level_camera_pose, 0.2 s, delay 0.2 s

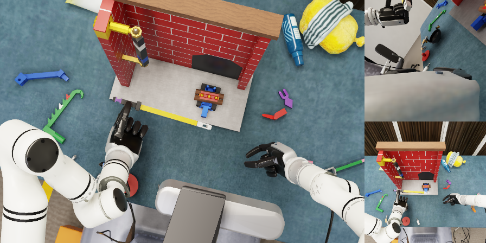R 164 1231 122, -97 25 -1, 21 82 54, 29, tips -13 75 129, -11 126 134, -17 90 80, -35 89 75, -54 94 72. L -125 1125 247, 3 -19 98, -15 97 19, 18, tips 20 75 128, 23 117 134, 24 86 78, 40 87 71, 58 93 65. Camera 1360, 0 98 18, 100 0 0
R541808281403525499521582554029t500500500i500500500m500500500r500500500l500500500 L469781312503481598485597519018t500500500i500500500m500500500r500500500l500500500

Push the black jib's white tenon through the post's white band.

R541808281403526499521581554035 L444766304447495585493600501000
